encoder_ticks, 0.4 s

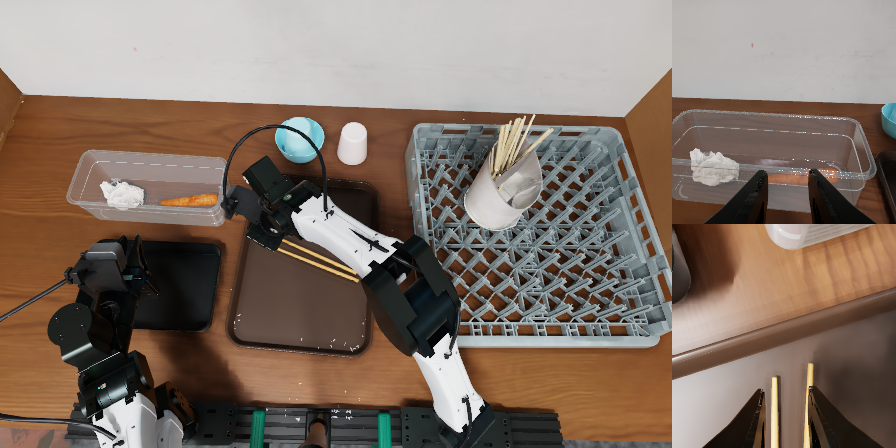R joints 44 128 101 -36 -11 -24, 371 139 69, 19 44 -88, 94 -35 2, 19. L joints 30 33 10 17 28 2, 271 323 217, 99 6 -9, 6 -100 0, 19. Camera 8 -4 869, 43 -2 -90, 2 -100 3
2552,3509,3200,1640,1928,1779,19,2384,2421,2157,2242,2362,2067,19

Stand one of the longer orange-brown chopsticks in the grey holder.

2556,3551,3215,1632,1940,1781,19,2384,2421,2157,2242,2362,2067,20
